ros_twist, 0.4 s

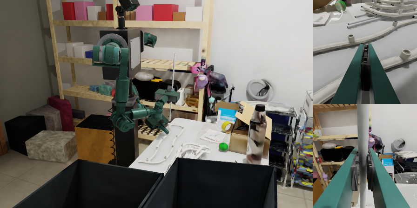R 288 121 328, 17 99 3, 98 -17 -6, 10. L 264 51 35, 72 -60 -36, -64 -76 0, 0. Base. Head -15 58. Camera 436 -1515 821, -15 93 -34, 99 16 0

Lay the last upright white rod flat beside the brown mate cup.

right_twist: {linear: {x: 0.003, y: -0.001, z: 0.033}, angular: {x: 0.00, y: -0.01, z: 0.00}}
right_gripper: {position: 0.000}
left_twist: {linear: {x: 0.001, y: 0.000, z: -0.001}, angular: {x: 0.00, y: 0.00, z: 0.00}}
left_gripper: {position: 0.000}
cmd_vel: {linear: {x: 0.000, y: 0.000}, angular: {z: 0.000}}
head: {pan: 0.00, tilt: 0.00}
